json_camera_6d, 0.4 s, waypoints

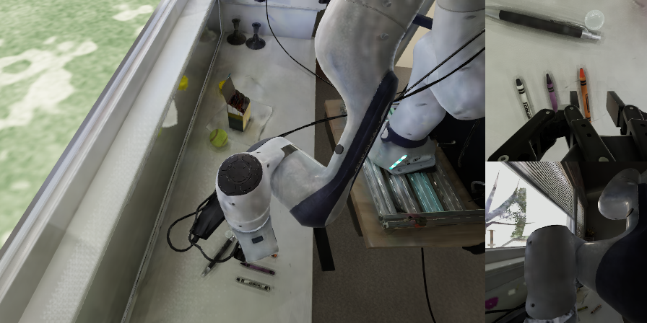R 29 213 653, 10 57 81, 43 -76 48, 36. Camera 721, 0 -52 -85
{"arm": {"position": [0.029, 0.213, 0.653], "rotation": [-0.896, -0.303, 0.324, 0.433, -0.762, 0.482], "gripper": 0.036}}

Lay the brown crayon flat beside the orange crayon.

{"arm": {"position": [0.059, 0.130, 0.665], "rotation": [-0.660, -0.597, 0.457, 0.750, -0.563, 0.347], "gripper": 0.038}}
